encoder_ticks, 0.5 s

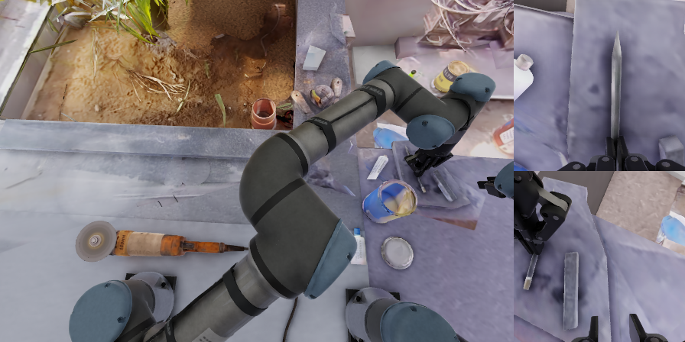R joints -123 -93 -128 -38 107 -57, 362 -604 112, 31 14 -94, 42 -91 0, 30. L joints -138 -155 -34 -86 74 -60, 413 -469 38, -26 -13 -96, 23 -97 7, 6. Camera 101 -3 780, 36 4 -93, 7 -100 -2
647,985,594,1616,3265,1403,30,474,289,1665,1067,2888,1361,6

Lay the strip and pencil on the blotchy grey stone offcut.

647,985,594,1616,3265,1403,30,475,291,1661,1069,2889,1361,26
